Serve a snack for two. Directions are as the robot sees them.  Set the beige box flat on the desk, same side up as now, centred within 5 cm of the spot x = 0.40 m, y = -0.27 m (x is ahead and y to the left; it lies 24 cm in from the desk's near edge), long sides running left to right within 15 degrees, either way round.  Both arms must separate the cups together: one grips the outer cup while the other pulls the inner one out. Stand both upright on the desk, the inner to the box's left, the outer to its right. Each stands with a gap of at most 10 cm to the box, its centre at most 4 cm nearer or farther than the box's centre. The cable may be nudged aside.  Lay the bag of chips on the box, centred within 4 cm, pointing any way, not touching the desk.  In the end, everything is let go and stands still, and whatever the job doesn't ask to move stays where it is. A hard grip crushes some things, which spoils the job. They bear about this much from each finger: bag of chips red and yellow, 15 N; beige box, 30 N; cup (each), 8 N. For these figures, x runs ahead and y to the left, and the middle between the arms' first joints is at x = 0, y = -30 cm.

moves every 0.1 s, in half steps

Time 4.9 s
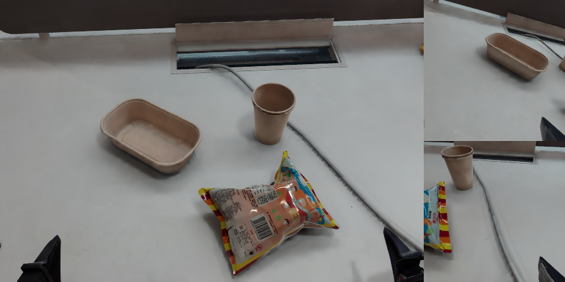C549 R570625328473529592596501528088 L441623320517524596595470491088

R490496503496508504500 L505498514501512510495
R482494504489514509500 L509496529500526518495
R473480512484532517500 L520484550507548533487
R464472517482542522500 L528470567514564545489
R456466520479554528500 L533462577519576552484
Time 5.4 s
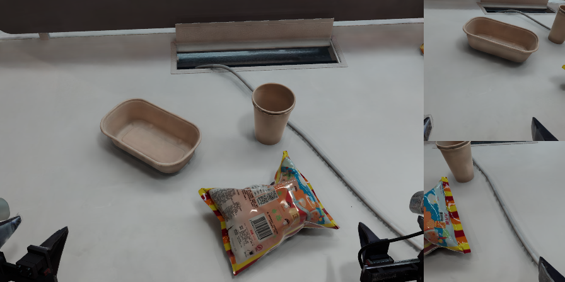C549 R561625329484542589599510513088 L444625330539534585592487463071

R452466522475560532500 L531468577519580556489
R448472519473562534500 L532480573517580558483
R450484516471562532500 L530494567511578557488
R451490512469560529500 L531504561507578555483
R453492508469560529500 L529510559505578555489
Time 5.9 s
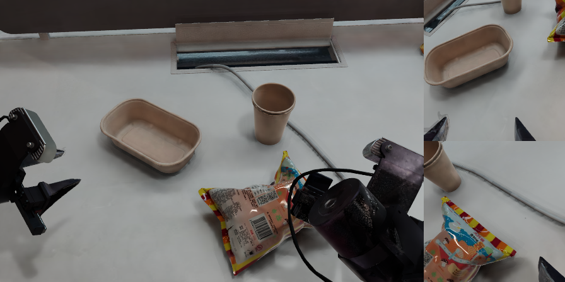C549 R546620334510562578589529465088 L450621350566551556551524417045

R453494506467558529500 L529514555503578554492
R449500504465556527500 L527516553503578554500
R448502501465556527500 L523520552501576554500
R450504502466556525500 L520522550501576554500
R458504500468550523500 L516522546499572552500
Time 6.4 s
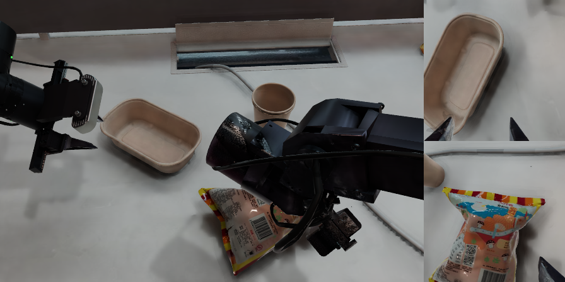C549 R530619337522583551558531425088 L456624369560578519482536408040

R464504499470542519500 L514522541500570550500
R476504494479532512500 L510518525496554540500
R487504493483522507500 L505514509495538530500
R499500494490512501500 L499506494495520516500
R505498494496506500500 L495500490495508506500
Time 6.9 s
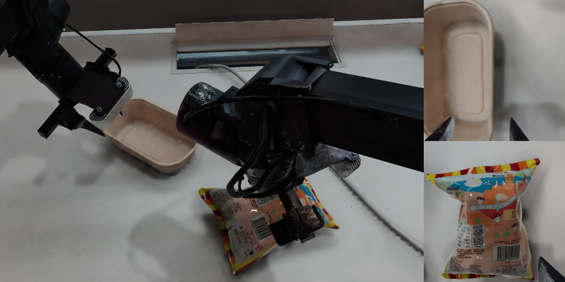C549 R523620337522591536539525411088 L459628377543590502445528421040

R509496495 L495496490
R507498495 L497496492
R507498495 L499498490
R507498495 L499498490
R506498497 L499498494
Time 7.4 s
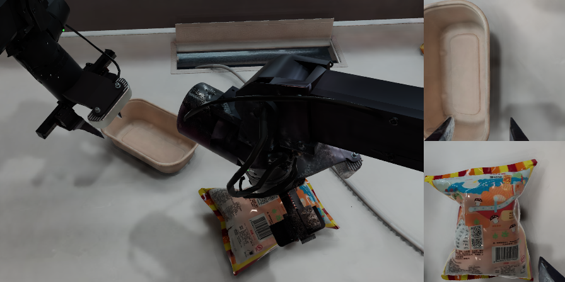C549 R524620337523591535538525411088 L459628376543590501445527421040

R504498496 L498496496
R502498498
hold
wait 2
R505518509500498500500 L510516501500500500495
R511540515500496500500 L518532502500500500495
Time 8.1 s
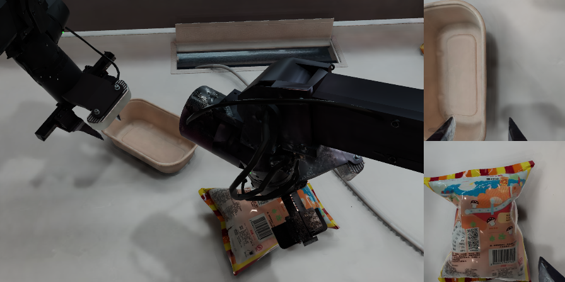C549 R525622337523591535538524411088 L459630375543590500445526421037

R512556523 L524546504502500500492
R508558525502494502500 L530548507502500500492
R506556527 L527546510504500500492
R505556529 L525548510502498500492
R504550526 L520546506502498500492
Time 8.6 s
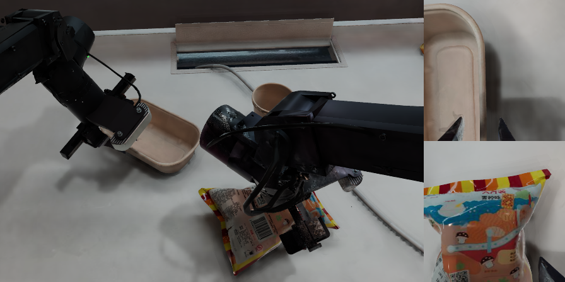C549 R529635342522591536539525412088 L466641375543590500444527422023

R504548520 L518544506500498500492
R501530512500498500495 L510526505500498500492
R497514508500498500495 L504512504500498500492
R496506504498500500492 L502508502500498502493
R498506502498500500492 L500506502500500502494
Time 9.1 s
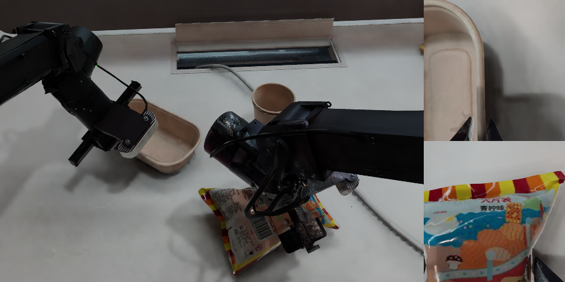C549 R529639344522591536540525412080 L467644375543590501444527422009

R500504502498500500492 L500506502500500500495
R500504502500500500492 L500506500500500500495
R500504500500500500492 L502506500500500500495
R498502500500498500492 L502504500500500500495
R498502500500498500492 L500504500500500500506
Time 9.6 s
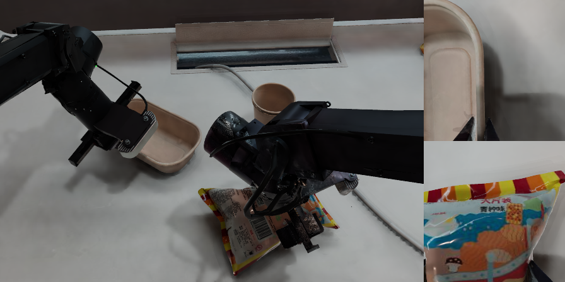C549 R529640344522591536540525412070 L467645376543590501444527422006

R500502500500500500492 L500504502
R500502500500500500495 L500504500
R500502500500500500495 L498504500
R500476500500500500506 L498488500
R500450500 L498470500
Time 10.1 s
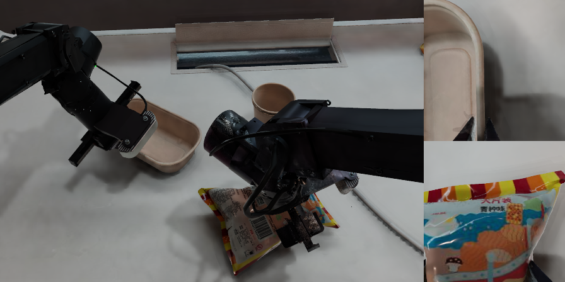C549 R529638344522591535540525412069 L467644376543590501444527422007

R508424503 L498458500
R514410503 L500450496
R531422513500468500500 L501466494
R546438520500436498500 L501480494
R557458531500414498500 L502484496
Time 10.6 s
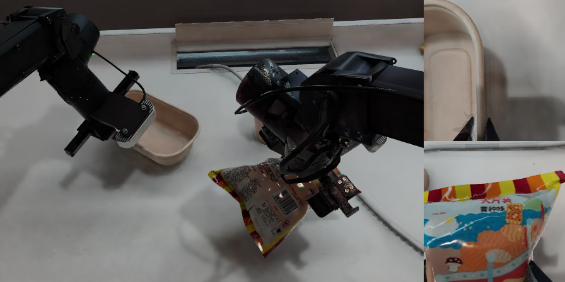C549 R536622347513591539559524423069 L467639376542591501444527421007

R559470537502406498500 L502486498
R553476537504406498500 L500488498
R549476536506406499500 L500486498
R534478529506426501500 L502488498
R522482520504444500500 L502490498
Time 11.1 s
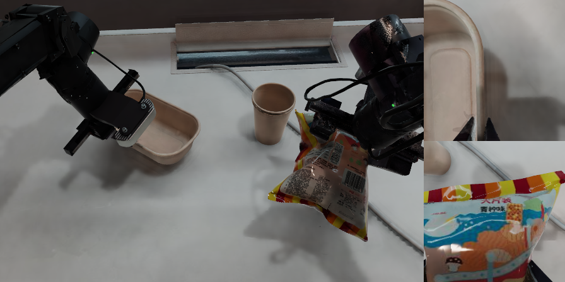C549 R551619355488592538593524471069 L467638376542591500444526421007

R503486508504468502500 L502494500
R497488506504486502500 L502494500
R494488503504494502500
R496488504
R496490504
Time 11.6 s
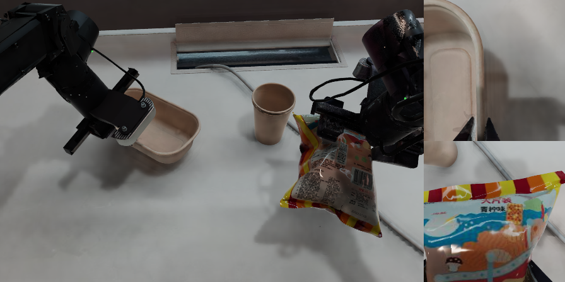C549 R551619355485592537595523481069 L467638376543590500444527421007

R496490504
R496490504
R496492504
R498494504
R498496502
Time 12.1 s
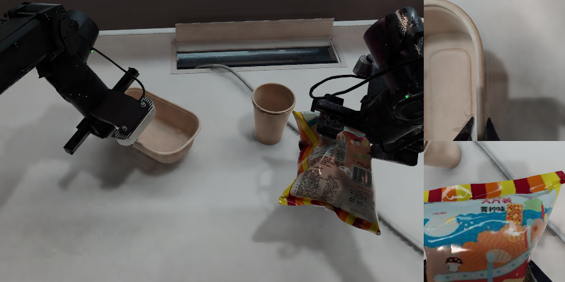C549 R551618356484591538595525481069 L467637376543590500444527421007

hold
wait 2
L517502485498488500500
L535502471498478500500
L567502450500458500500
L586504439502444500500
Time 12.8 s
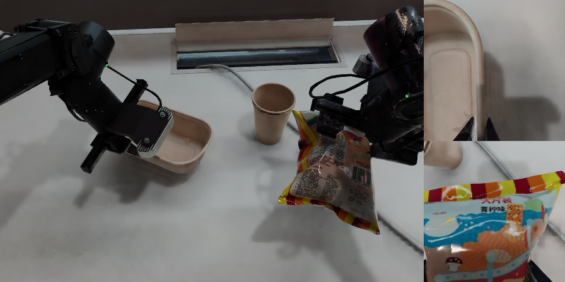C549 R551618356484591538595525481069 L476638366542590505458525413007

L598504434504432500500
L600504435504426500500
L577510453504432500500
L555516469504442498500
L523524492504462500500
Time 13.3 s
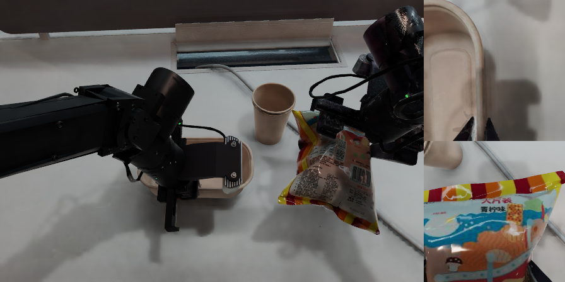C549 R551617356484591538595525481069 L496639350535591523499525403007

L512528501504480500500
L501532508504490502500
L499538508504496502500
L499528506
L497516508
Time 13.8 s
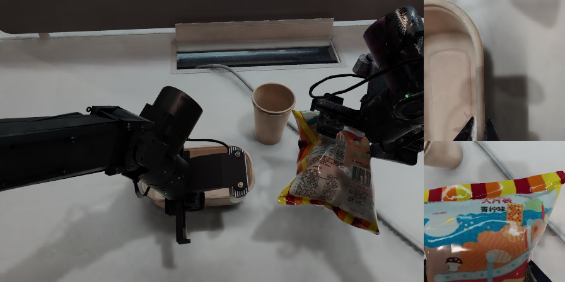C549 R551617356484591538595525481069 L497644350534590526504526403007

L497510508502498504521
L497510506502498504521
L495510506502498504514
L495510506
L497506506
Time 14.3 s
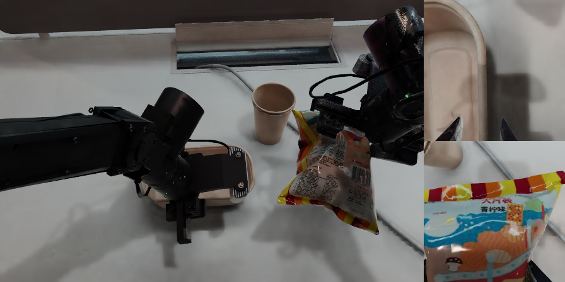C549 R551617356484591538595525481069 L496645350533591526505526404027

L498504504
hold
L493478493
L483456486
L468436479497500490513
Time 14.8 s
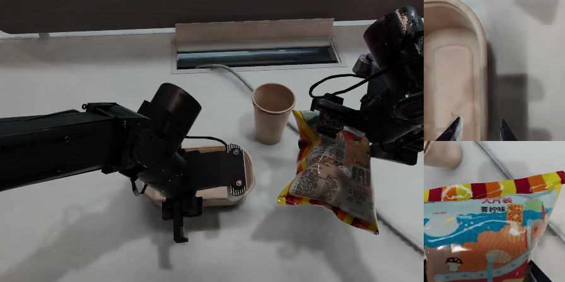C549 R551617356484591538595525481069 L495640349533590527505526404030

L458428476496498480513
R477502506 L434420476488498451540
R453502510 L420412477482498428540
R414506518 L409412502482498428534
R391508526 L416414523488502437516
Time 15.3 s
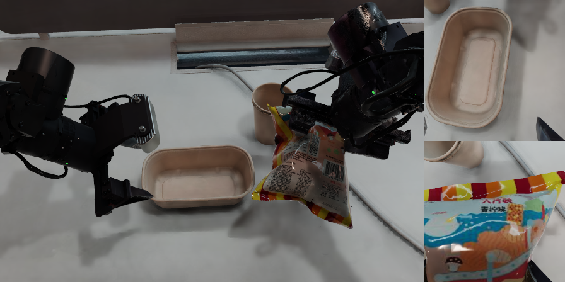C549 R538617359482591538595525484069 L475621349566571523522512403083

R375508527 L420422541491504447506
R375508527 L423430551490504455500
R377508527498506500500 L444448537493506465500
R379510527498506498500 L466462521494506473500
R412518520498506498500 L490476503495504484500
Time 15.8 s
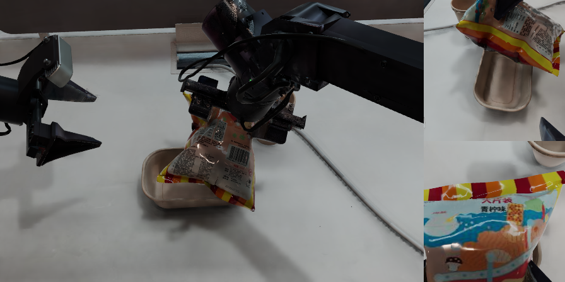C549 R506618366481590538595527484069 L459609361582553521524501403087

R443526511498504496500 L502486496497504490500
R477530508498504496500 L505490494499502494500
R489530507 L505492494501502494500
R493532505 L504492496
R495538506 L504492496
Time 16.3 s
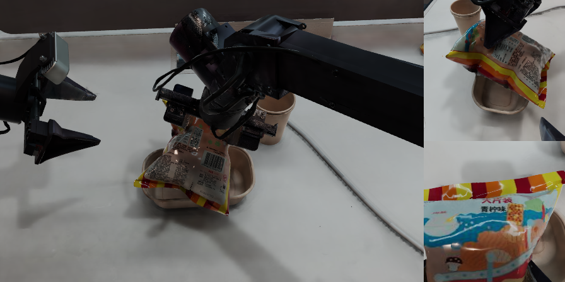C549 R500624367482591538595526483069 L460608361584551520523500403087

R500528504 L502494496
R502514504 L502496498
R504506502
R504506502
R504508502
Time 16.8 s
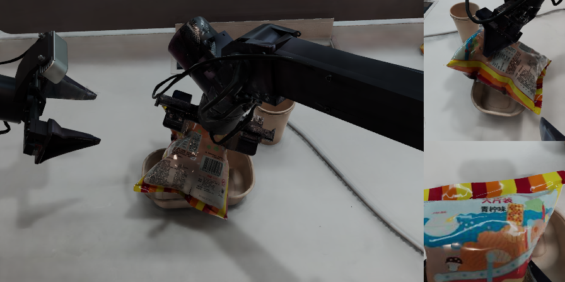C549 R499626367482591538595526483069 L460608361585550519523499403087

R504506502
R504506500
R502506500
hold
hold
hold
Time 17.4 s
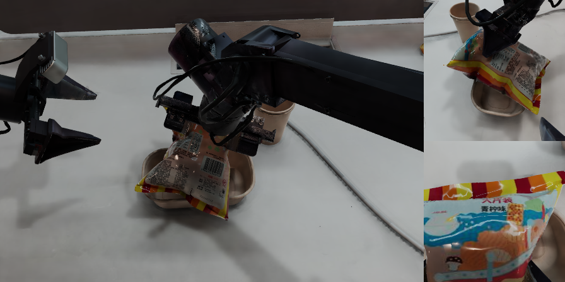C549 R500627367483591538595525482068 L460608361585550519523499403087

R500500500500500500520
R500500500500500500520
R500500500500500500512
hold
hold
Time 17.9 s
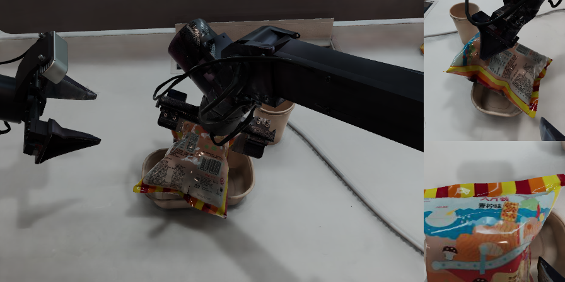C549 R500627367483591538595525482087 L460608361585550519523499403087

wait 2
R505476488
R510452479
R524432474506496501500
R534422477512490505500
R563452496531468511500
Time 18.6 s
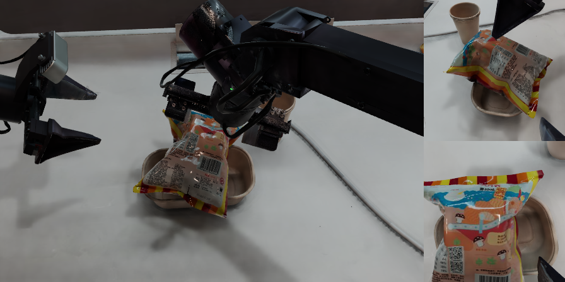C549 R505616362480589541595527488087 L460608361585550519523499403087

R583484515551446515500
R589494536564434520500
R582486543572428524500
R576494547574424525500
R576504549574424523500
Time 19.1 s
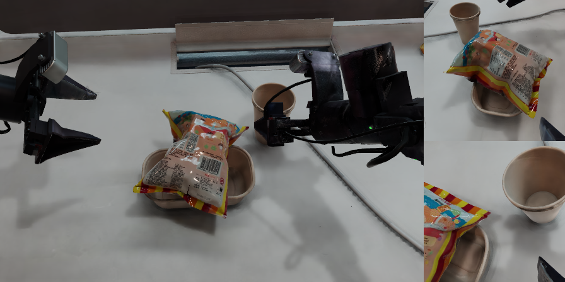C549 R530621370444560557583535544087 L460608361585550519523499403087

R576520553574424523500
R573532555576422523500
R569544554572424521500
R566544552570428520500
R547526536557444515500
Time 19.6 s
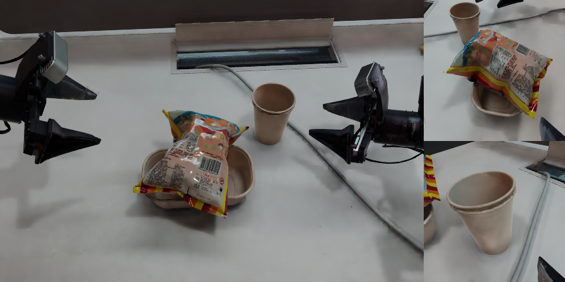C549 R549634386411523539543512590087 L460608361585550519523499403087

R532518519543458512500
R510500503525474508500
R503498492510486505500
R499494490504492502500
R499494492
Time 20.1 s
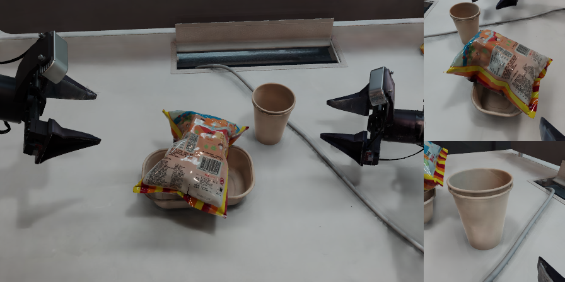C549 R552636389406515530531500595087 L460608361585550519523499403087

R499494492
R499492492
R499494494
R500496498
hold
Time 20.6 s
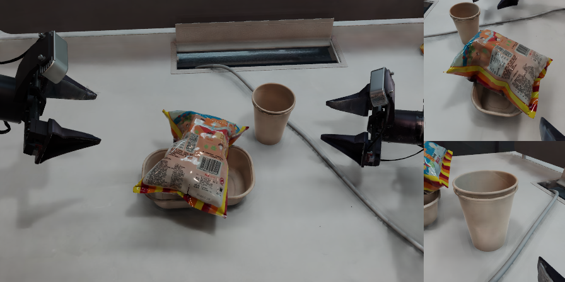C549 R552635388405514528529500596087 L460608361585550519523499403087

hold
hold
hold
R477500506500500502495
R457504514500500504495
R430510522502502504495
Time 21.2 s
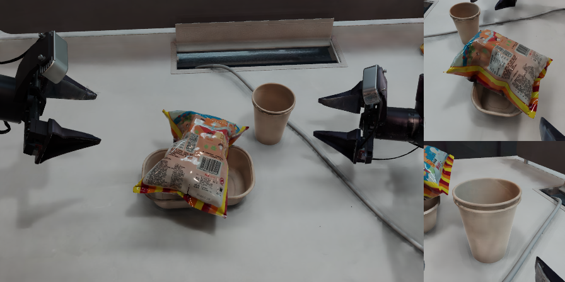C549 R546635389404512527527498596083 L460608361585550519523499403087

R419516527499504506495
R425510529500504504495
R433506528
R448506525498506500500
R456510522498506500500
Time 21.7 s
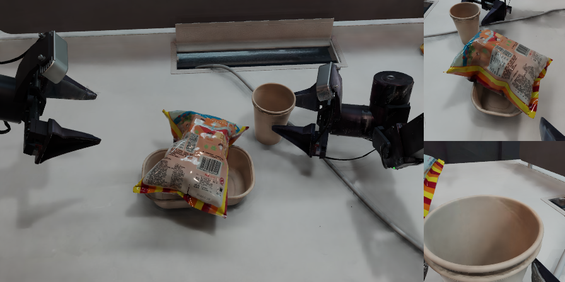C549 R530637394404510527527498596078 L460608361585550519523499403087

R476510516498506500495
R493508509498506500495
R501506506500504500495
R501504506500504500495
R501506506500504500495
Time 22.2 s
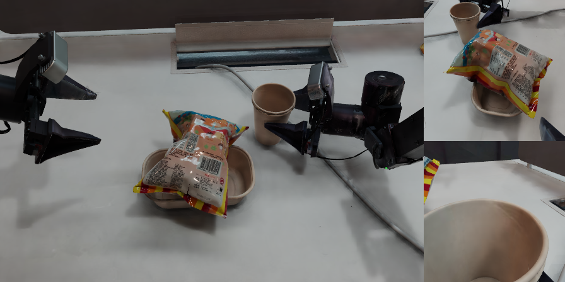C549 R528637395404510527527499596070 L460608361585550519523499403087

R501506506498504500495
R502506504498504500495
R500504504500502500495
R500504502500502500508
R505486494 L524500500
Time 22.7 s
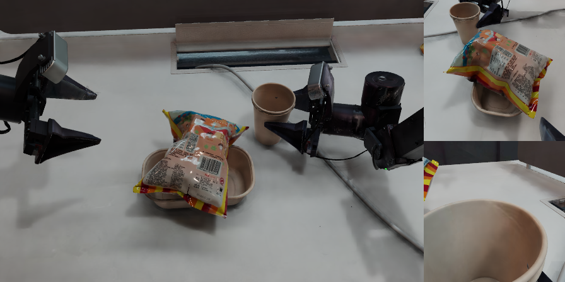C549 R528637395405510528528499596070 L460608360585549520523499403087

R507466487 L550498500
R518460459498502500500 L588500506
R527456440502502500500 L610504510
R539470417504504500500 L621508515
R545482400504506500500 L621510517500494502500
